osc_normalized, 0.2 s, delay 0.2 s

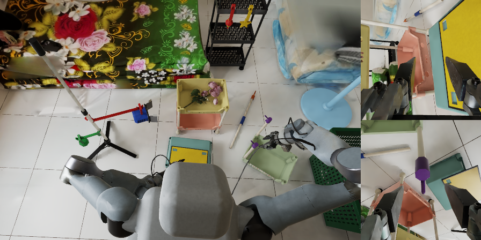R 426 -408 393, 18 30 -94, -87 49 -1, 52. L 337 17 231, 66 -63 -41, -45 10 -89, 37. Camera -48 40 1535, 45 1 -89, 6 -100 2

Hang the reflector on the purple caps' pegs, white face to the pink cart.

[0.000, 0.000, 0.000, 0.000, 0.000, 0.000, -0.02, -0.059, 0.028, -0.112, -0.043, -0.154, -0.026, 0.28]
